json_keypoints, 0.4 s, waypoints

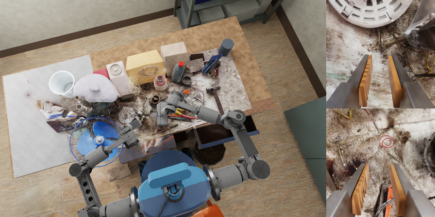R 434 -35 79, 13 23 -96, 96 -26 7, 20. L 422 145 56, 22 -3 -98, 21 -98 8, 15. Camera 175 3 1348, 23 -7 -97, -28 -96 0
{"right": {"points": [418.4, -62.7, 194.5, 414.8, -29.8, 77.4, 453.7, -40.3, 80.2]}, "left": {"points": [396.3, 148.8, 173.4, 426.0, 127.9, 57.7, 418.8, 162.0, 55.0]}}

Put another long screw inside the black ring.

{"right": {"points": [380.5, -39.3, 172.7, 361.5, -12.1, 55.6, 401.9, -12.2, 56.0]}, "left": {"points": [396.3, 148.8, 173.5, 425.9, 128.4, 57.7, 418.9, 161.6, 55.1]}}
